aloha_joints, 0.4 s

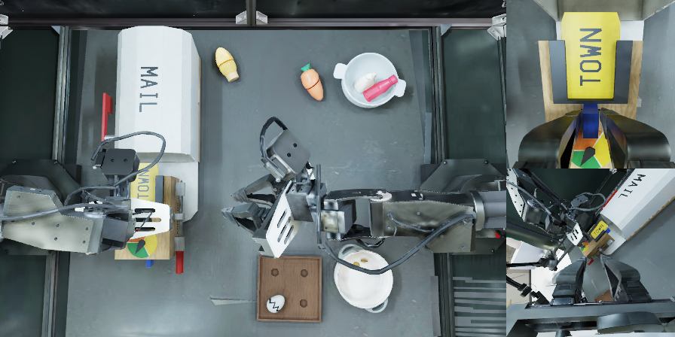R joints 2 -8 21 -22 19 70, 0 26 278, 8 84 -53, 67 -44 -60, 26. L joints -8 -13 34 7 69 -101, -16 207 140, 12 0 -99, 0 -100 0, 16. Camera -8 0 851, 11 -1 -99, 0 -100 1
[-0.134, -0.232, 0.602, 0.126, 1.209, -1.768, 0.26, 0.032, -0.137, 0.370, -0.382, 0.338, 1.222, 0.42]

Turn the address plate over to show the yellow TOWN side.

[-0.127, -0.238, 0.587, 0.141, 1.207, -1.773, 0.00, 0.032, -0.137, 0.370, -0.382, 0.338, 1.222, 0.43]
